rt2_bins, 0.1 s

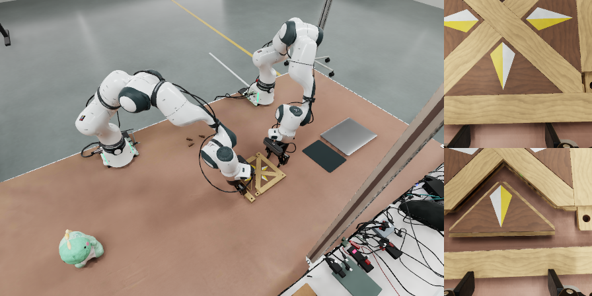R 521 -70 17, -3 26 -97, 100 9 -1, 81. L 485 206 9, 2 -24 -97, -100 -10 0, 80. Camera 1061 -512 1104, -56 36 -75, 53 85 1

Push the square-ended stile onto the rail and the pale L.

0 128 125 127 128 128 128 27 128 128 128 128 128 128 28
